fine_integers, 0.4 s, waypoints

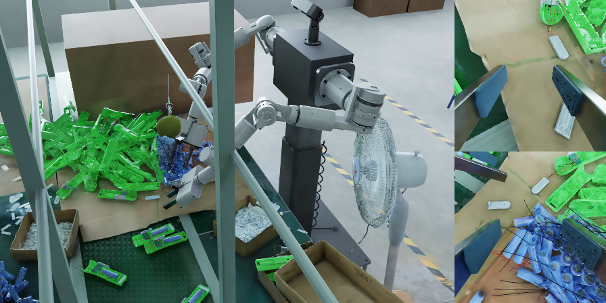R 546 -77 115, 47 33 -81, 56 -83 -1, 72. L 634 80 48, 61 -39 -69, -45 -89 10, 54. Camera 912 1537 1289, -28 -78 -56, -94 34 0
54568,-7730,11497,-26990,-8294,-8597,7151,63363,7973,4759,25966,-5664,10680,5362

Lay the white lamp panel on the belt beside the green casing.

54565,-7732,11516,-26990,-8294,-8597,7208,59325,6052,5348,23675,-8528,10072,5344
